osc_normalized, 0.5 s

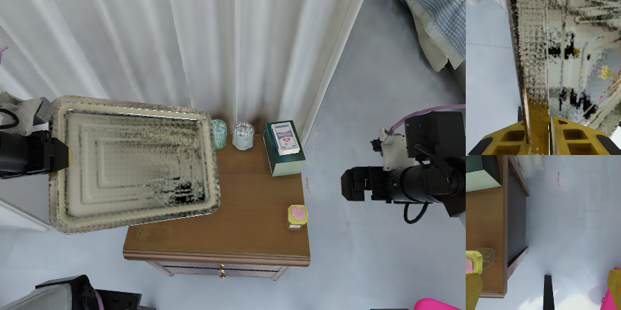R 270 -284 195, 41 4 -91, 10 -100 -1, 94. L 230 330 274, 40 -13 -91, 13 -97 20, 9. Camera 5 -13 697, 53 5 -85, 9 -100 0

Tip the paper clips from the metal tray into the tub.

[0.000, 0.000, 0.000, 0.000, 0.000, 0.000, -0.99, -0.047, -0.141, -0.291, -0.256, 0.167, -0.161, 1.00]
